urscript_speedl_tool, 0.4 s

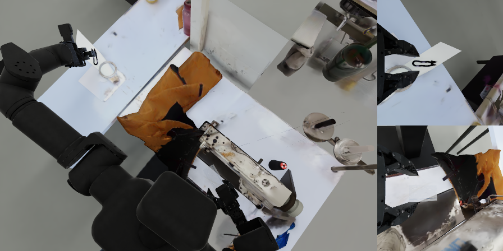R 136 1010 -92, -25 87 43, 87 0 50, 72. L -520 981 562, -13 87 49, 97 0 25, 41. Camera 1076, 0 98 19, 100 0 0

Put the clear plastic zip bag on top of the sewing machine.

speedl(in_tool([0.012, 0.028, 0.080, 0.00, 0.00, 0.00]), a=5) # right
rq_move(83) # right
speedl(in_tool([0.000, 0.000, 0.000, 0.00, 0.00, 0.00]), a=5) # left
rq_move(157) # left
